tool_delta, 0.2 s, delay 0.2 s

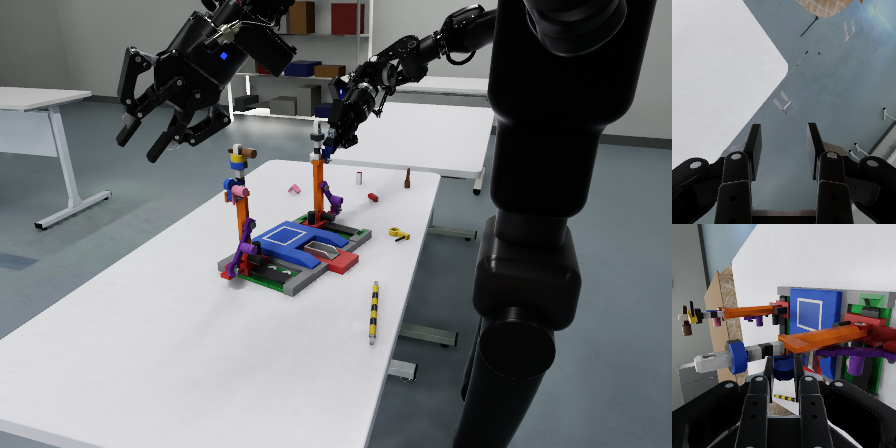R -13 277 1082, -46 53 -71, 28 85 45, 20. L -231 144 566, -64 75 -17, -61 -63 -48, 37. Camera 470, 0 40 92, 100 0 0

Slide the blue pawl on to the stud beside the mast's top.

R508500500500500500480 L500500500500500500501
